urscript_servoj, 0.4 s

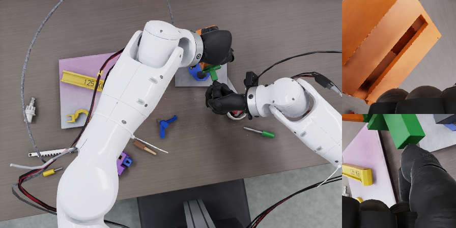R joints -53 -46 35 -87 -141 -27 -49, 482 -90 136, 43 8 -90, 14 -99 -3, 0, tips 25 -138 185, 19 -148 181, -3 -123 118, 10 -123 107, 23 -120 99. L joints 2 -87 17 -42 67 -44 31, 573 -91 250, 15 2 -99, 16 -99 0, 52, tips -35 109 200, -30 173 200, -27 122 116, -12 121 111, 6 120 104. Camera 347 50 1167, 8 -1 -100, -16 -99 0
servoj([-0.9237, -0.7992, 0.6072, -1.5176, -2.4539, -0.4689, -0.8565]) # right
rq_move(255) # right
set_thumb([0.025, -0.138, 0.185]) # right
set_index([0.019, -0.148, 0.181]) # right
set_middle([-0.003, -0.123, 0.118]) # right
set_ring([0.010, -0.123, 0.107]) # right
set_little([0.023, -0.120, 0.099]) # right
servoj([0.0350, -1.5145, 0.3027, -0.7293, 1.1771, -0.7752, 0.5361]) # left
rq_move(110) # left
set_thumb([-0.035, 0.109, 0.200]) # left
set_index([-0.030, 0.173, 0.200]) # left
set_middle([-0.027, 0.122, 0.116]) # left
set_ring([-0.012, 0.121, 0.111]) # left
set_little([0.006, 0.120, 0.104]) # left

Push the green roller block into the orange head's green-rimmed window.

servoj([-0.9043, -0.8192, 0.6022, -1.4828, -2.4610, -0.4648, -0.8704]) # right
set_thumb([0.025, -0.138, 0.184]) # right
set_little([0.024, -0.120, 0.099]) # right
rq_move(227) # left
